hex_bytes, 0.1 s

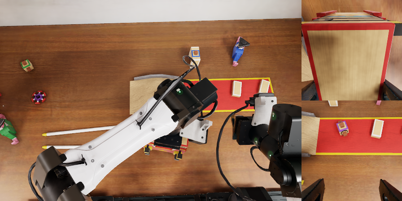R 270 589 177, -3 75 66, 100 1 3, 59. L 51 612 141, -2 100 1, -17 0 -98, 63. Camera 793, 0 93 36, 100 0 0

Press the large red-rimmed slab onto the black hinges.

8008008008008008005B78008028068008067F6C2C
